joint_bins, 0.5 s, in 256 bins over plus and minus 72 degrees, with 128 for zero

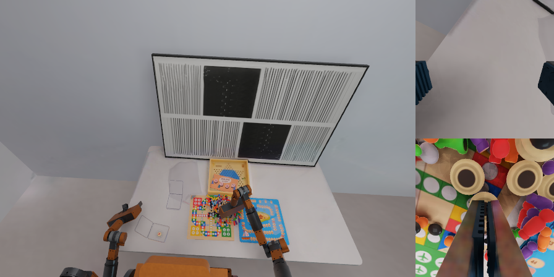R joints 140 -81 -118 -76 30 116 0, 474 -219 21, 1 1 -100, 46 -89 0, 2. L joints -79 -96 100 -137 10 75 -30, 464 386 91, 78 -2 -62, 28 -89 37, 88. Camera -40 -63 1239, 70 1 -71, 5 -100 3

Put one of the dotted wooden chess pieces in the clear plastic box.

128 127 128 126 128 130 129 90 128 128 128 128 128 128 128 255
